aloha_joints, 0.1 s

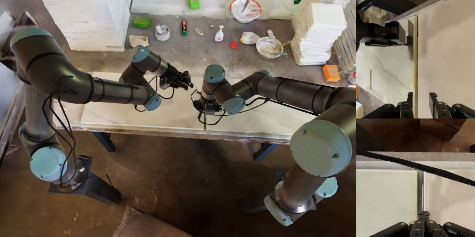R joints 126 -75 116 -130 -90 36, 336 -97 46, 0 0 -100, 0 100 0, 2. L joints 40 -61 112 -178 -117 -59, 444 -8 95, 0 -70 -71, 0 71 -70, 28. Camera -198 11 1064, 43 2 -90, 6 -100 1
[0.704, -1.071, 1.958, -3.109, -2.049, -1.025, 0.32, 2.191, -1.308, 2.017, -2.276, -1.575, 0.620, 0.02]

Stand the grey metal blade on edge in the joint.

[0.704, -1.071, 1.958, -3.108, -2.049, -1.025, 0.32, 2.191, -1.307, 2.029, -2.289, -1.574, 0.620, 0.00]
